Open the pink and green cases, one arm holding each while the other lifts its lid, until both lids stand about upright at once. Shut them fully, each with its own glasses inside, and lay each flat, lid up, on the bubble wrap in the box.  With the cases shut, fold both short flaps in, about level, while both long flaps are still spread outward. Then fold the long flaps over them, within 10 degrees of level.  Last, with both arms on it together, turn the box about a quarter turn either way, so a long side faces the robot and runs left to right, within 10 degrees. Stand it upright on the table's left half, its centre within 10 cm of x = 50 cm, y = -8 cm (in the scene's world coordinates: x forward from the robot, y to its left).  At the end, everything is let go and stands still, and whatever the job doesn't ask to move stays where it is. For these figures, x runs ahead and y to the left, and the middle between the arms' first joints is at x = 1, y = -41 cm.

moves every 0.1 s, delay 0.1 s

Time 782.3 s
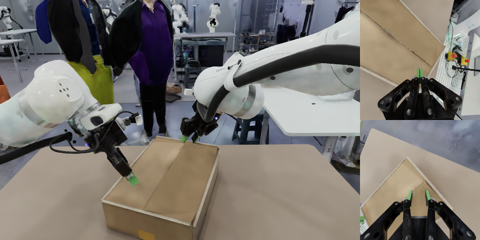C526 R501605433459588525588530537046e576520313 L463605373547587483538463415002e386505281

R500502518493516494511 L495502488495486512498
R500501519493516494506 L496501487499484511498
R500501519494517494514 L495501486501483510498
R500501518494517493509 L493502487500483510498
R499501518493516494514 L494502489499483511498
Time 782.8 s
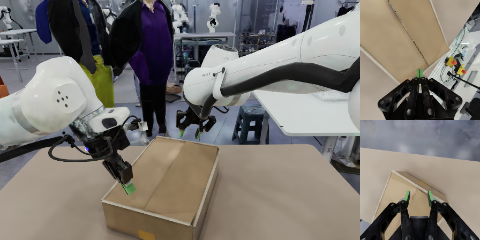C526 R501607442477595523597523504062e569528321 L461605366534594491568470433002e385506273

R500500519493516494507 L496502489499484511498
R501501520493516494513 L495501488500484510498
R499501518493516494507 L494501488500483510498
R499500515495513495508 L494502488500483510498
R500499512496509497500 L495502488500483511498
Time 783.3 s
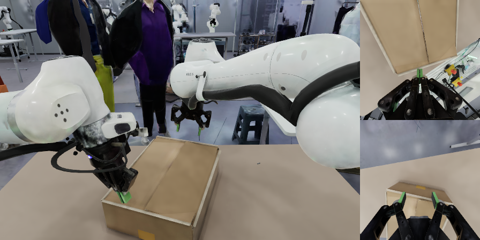C526 R502608450491598516596513477076e562539329 L460606361520598498588481456002e386507266

R499498505498504499500 L496500494500490507498
R499498502 L496500494500492506498
L495501494499489506498
L496501492500490507498
L497498496501495504498
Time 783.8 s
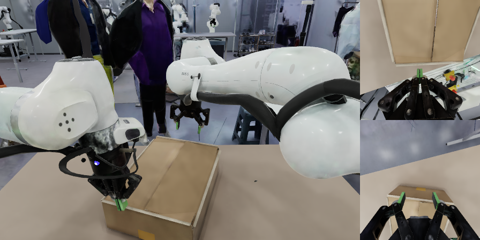C526 R502608451493599515596511473079e560545333 L459607356508600500596492474002e388508262

L496499497500494504498
L496501495500491505498
L497500493500491507498
L497499494500492506498
L497499498500496503498
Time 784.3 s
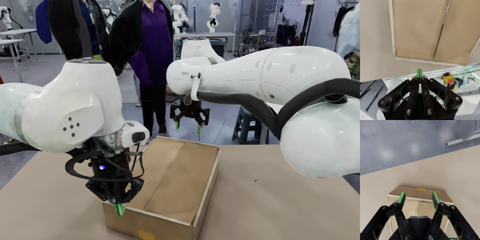C526 R502608451493599515596511473079e560545333 L458607354501600499599499487002e389508260

L498500501
L498500501
L498500501
hold
hold
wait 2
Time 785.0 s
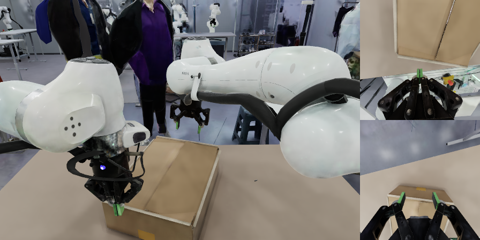C526 R502608451493599515596511473079e559546334 L457608354500600500599500488002e390508261

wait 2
R500515499499500499500 L500514500
R500530498497500498500 L501529500
R499533500497500498500 L502533501
R504527495495504498500 L497528508500503500498
R512522487492507497500 L491525514500507500498
R511515489494505497500 L492518512500505500498
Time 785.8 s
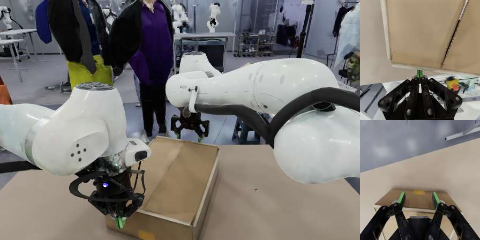C526 R504622447497600506594505468079e559548335 L455621356500600500598500482002e392507266

R514506492496509498500 L489508513499508499498
R521499489495514497500 L482497515500514500498
R527498484496515498500 L475498520499515500498
R524499484499516500500 L478500521499515500498
R522501481501516500500 L482501523499515500498
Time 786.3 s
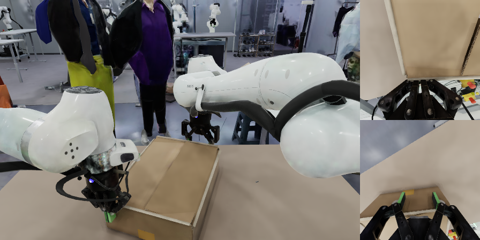C526 R515624442500600500584500446079e562542332 L446623365500600500592500460002e392506272

R521501480501515500500 L482500525500515500498
R518501479500515500500 L484501526500515500498
R518502477499515500500 L485501527500515499498
R516501477500515500500 L488501529500515499498
R515500476500515500500 L489500529500515500498
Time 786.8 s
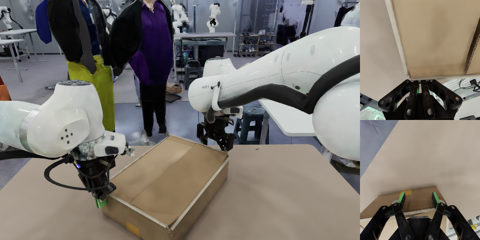C526 R526624431500600500565500424079e567529322 L437623378500600500576500436002e392506281

R513500474500515499500 L491501530500515500498
R512500474500515499500 L492501531499515500498
R510501474501515500500 L494501531499515500498
R509501473501516500500 L496500531499515500498
R508500472500516500500 L499500531500515499498
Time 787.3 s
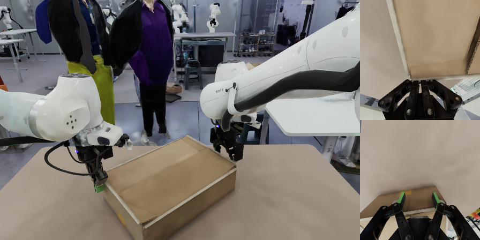C526 R533624418500600500540500409079e572519311 L432623394500600500555500416002e394507293

R506500473500515500500 L499500531500515499498
R505500473500515500500 L501501531499515500498
R504501472500515499500 L503501531499515500498
R501500472501515499500 L505501531499514500498
R500499472501515500500 L506501530500514500498
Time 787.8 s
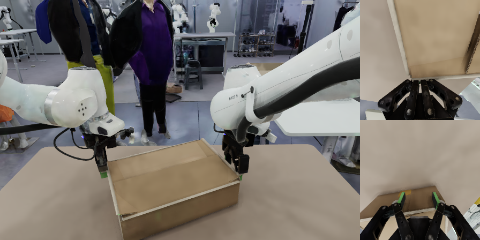C526 R536624402500600500510500400079e578513300 L433623411500600500526500403002e396511307

R499500472501515500500 L509501530500515500498
R497500472500515500500 L510501530499515500498
R488500478500510499500 L493497524499512500498
R480499484501506500500 L478492519499509500498
R480500490501505500500 L471490512500507500498
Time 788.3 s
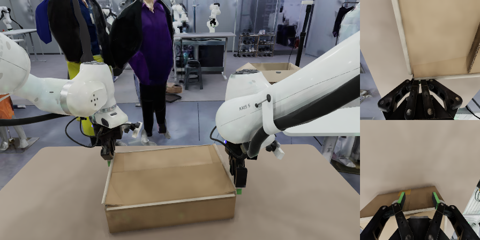C526 R531624390500600500490500400079e581510293 L429621424500600500503500400002e397514315

R482500495500501500500 L477485505499504500498
R481499500500498499500 L480480500
R479499502500497499500 L478476499
R477501503500497500500 L478475500
R478500503500497500500 L481476500
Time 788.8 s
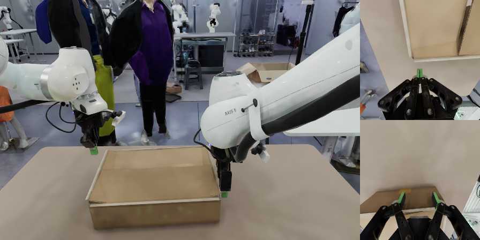C526 R521624389500600500494500400079e578511295 L417610425500600500501500400002e394512312

R479499502500497500500 L484478500
R473500502 L482477499499500500540
R468500502 L481477500500500500540
R467500502 L481477500500500500540
R468500502 L491488499499500499540
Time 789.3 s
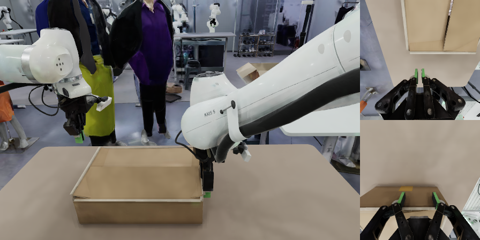C526 R508624390500600500497500400079e572513298 L408598426499600501501501400023e392511309

R467499502 L500499499499500499540
R469499502 L502504501499500500540
R468500502 L501501501500500500540
R467500503 L500500501500500500531
R468499502 L500501500500500500522
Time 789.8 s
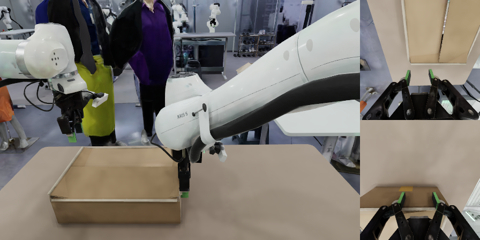C526 R491624391500600500497500400079e563518303 L408597425500600500501500400072e392510308

R468500501 L500501500500500500513
R468499502
R469499502
R469500502
R471500502
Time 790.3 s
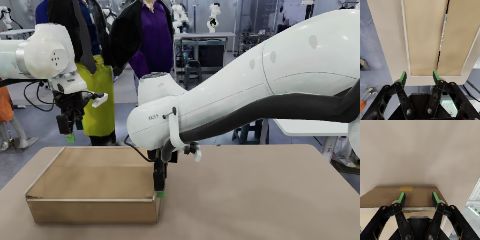C526 R477624391500600500497500400079e556524307 L408598425500600500501500400081e392510308

R468499502
R467500501
R490488502
R512476502
R522472501
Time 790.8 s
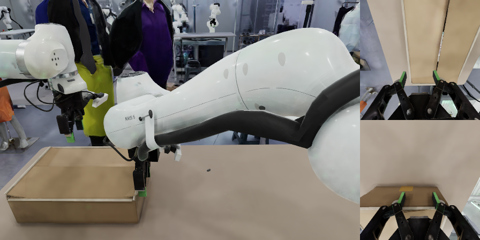C526 R471617392500600500496500400079e551527309 L408598425500600500501500400081e392510309

R512473499
R501477499
R501475501
R503484501
R502489500
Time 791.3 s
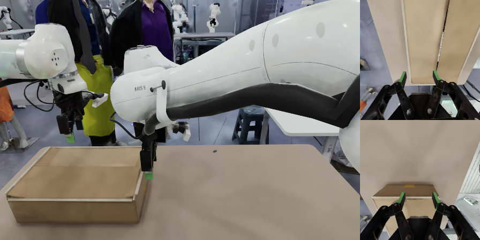C526 R473606392500600500496500400079e556523306 L408598425500600500501500400081e392510309

R501490501
R501486501
R502487500
R502492500
R501493501
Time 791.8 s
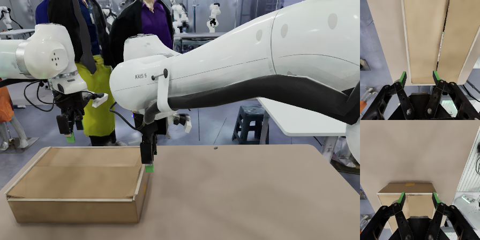C526 R473601392500600500496500400079e556522306 L408598425500600500501500400081e392510309

R501492501
R501492501
R502493501
R502496501
R501498501
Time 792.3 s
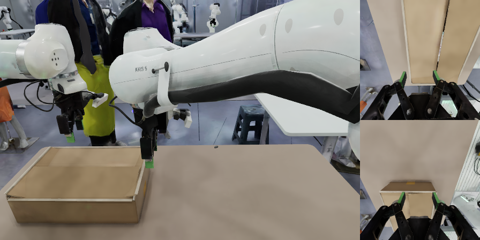C526 R474598392500600500496500400079e557522305 L408598425500600500501500400081e392510309

hold
hold
hold
hold
hold
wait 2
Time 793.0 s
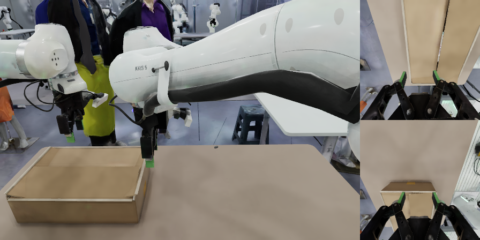C526 R474598392500600500496500400079e557522306 L408598425500600500501500400081e392510309

hold
hold
hold
hold
hold
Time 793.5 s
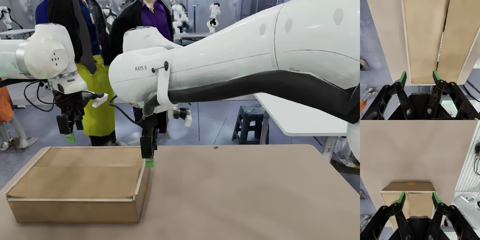C526 R474598392501600500496500400079e557522306 L408598425500600500501500400081e392510309

done
